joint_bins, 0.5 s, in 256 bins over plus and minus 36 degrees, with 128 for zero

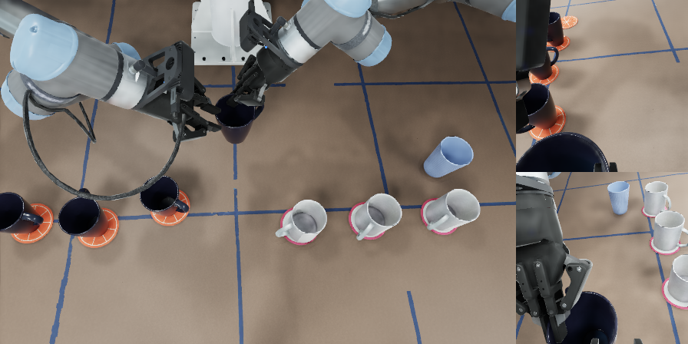R joints 47 -51 88 -44 142 -1, 485 -43 263, -10 64 -76, 99 0 -14, 35. L joints -31 -123 -100 -133 -113 8, 402 -5 210, 10 -64 -76, -99 1 -14, 10. Camera 836 -5 808, -40 7 -92, 6 100 5

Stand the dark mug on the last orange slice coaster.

116 137 109 139 116 130 99 128 128 128 128 128 128 0
